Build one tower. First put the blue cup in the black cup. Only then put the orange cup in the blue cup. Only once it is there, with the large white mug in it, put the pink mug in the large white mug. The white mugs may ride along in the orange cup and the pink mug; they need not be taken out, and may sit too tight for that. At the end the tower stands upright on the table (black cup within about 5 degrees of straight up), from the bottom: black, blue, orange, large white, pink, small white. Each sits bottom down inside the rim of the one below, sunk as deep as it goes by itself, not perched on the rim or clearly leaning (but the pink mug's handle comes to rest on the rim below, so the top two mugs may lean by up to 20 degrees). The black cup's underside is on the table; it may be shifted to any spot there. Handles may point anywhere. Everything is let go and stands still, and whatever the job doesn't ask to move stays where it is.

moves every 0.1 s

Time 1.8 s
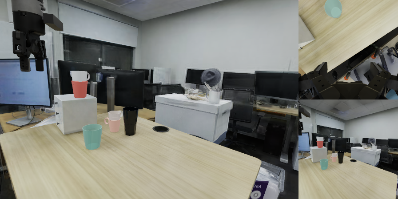C511 R411508373499600498523498403085

R507502505500498500500
R515504509500497500500
R527514517500493500500
R533523521500490500500
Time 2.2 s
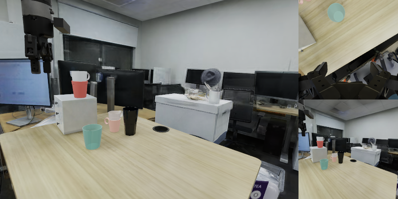C511 R418510378500600498528498404085

R539538525500483500500
R539547525500479501500
R538555524501476501500
R536557523501476501500
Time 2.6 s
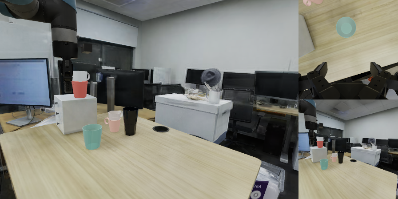C511 R432526387500600499552499415085

R533560521501477501500
R531562520500478501500
R525556517500482501500
R521549513500486500500
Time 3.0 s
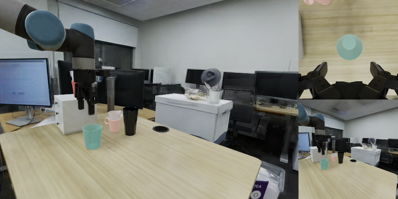C511 R444547394500600500572500431085

R512534508500492501500
R507525505499496501500
R502513502
R500507500
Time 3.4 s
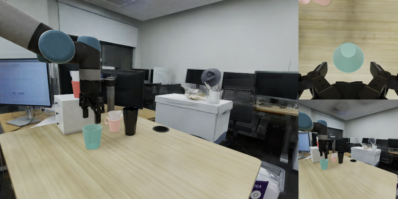C511 R447554397500600500576500435085

R499502499
R499502499
R499502499
R499502499
R499502499
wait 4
R500505501
R501510502
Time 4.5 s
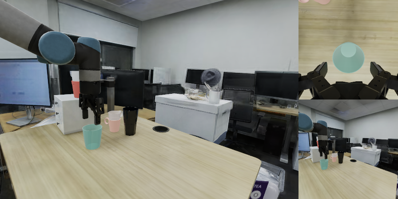C511 R447556396500600500576500435085

R502516502
R502519502
R501518502
R500516502
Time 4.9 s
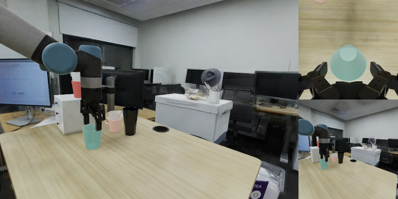C511 R447562397500600500576500435085

R500511501
R500508501
R500504501
R499503501
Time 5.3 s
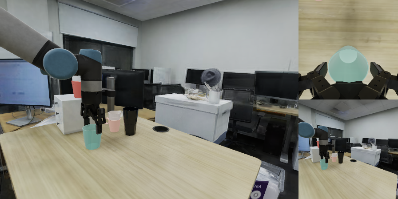C511 R447565397500600500576500435085

hold
hold
hold
hold
R500500500501499500460
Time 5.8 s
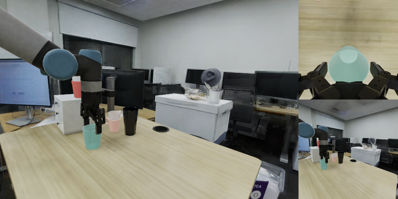C511 R447565397500600500576500435085

R500500500501500500460
R500500500500500500460
R500499500500500499460
R500499500500499500460
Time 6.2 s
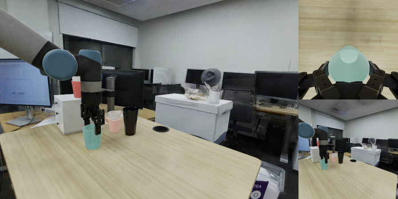C511 R447565397500600500576500435072

R501499500500500500460
R501490500
R501481500
R503462503501497499490
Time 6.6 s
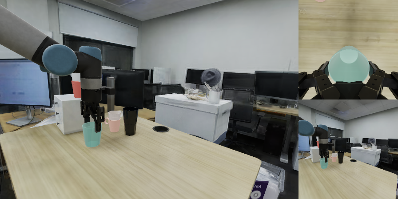C511 R447561397499600500576500435072

R506451505501494499490
R515439513501486499490
R522435520500481500490
R534440531500475500490
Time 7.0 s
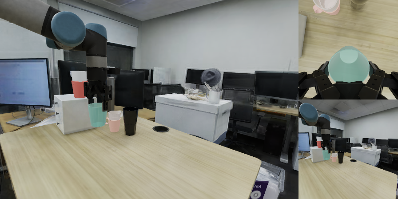C511 R453540402500600500587500450072

R540450537500473500490
R548465544500472499490
R551474547500472499490
R547486543500478500490
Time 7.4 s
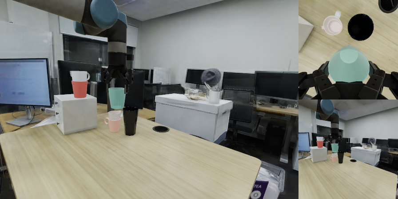C511 R470527418501600500598500482072

R540492537500483500490
R527497526500491500490
R519499519500494500490
R508500509
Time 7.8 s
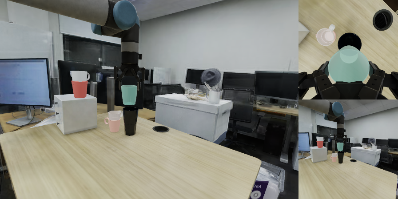C511 R480525427500600500600500494072

R503500504
hold
hold
R501502508
R502505514
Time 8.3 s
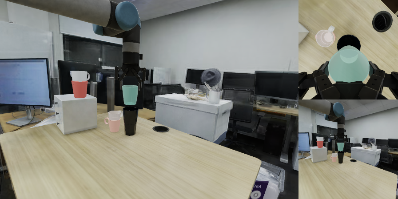C511 R481526429500600500600500495072

R502509516
R501511513
R501519508
R501526504
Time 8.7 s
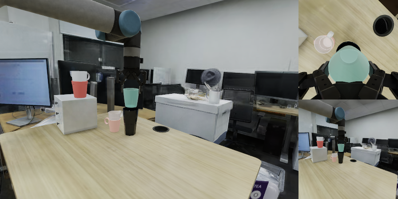C511 R481531433500600500600500495072

R500531501
R500532501
R500528501
R500524501
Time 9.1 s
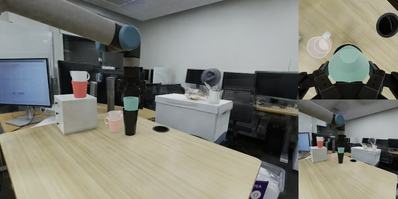C511 R481540433500600500600500495072

R499517500
R499513500
R499508500
R500506501
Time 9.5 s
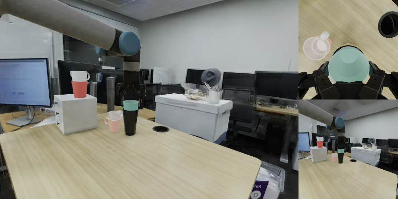C511 R481545433500600500600500495072

R499504501
R499503500
R499502500
hold
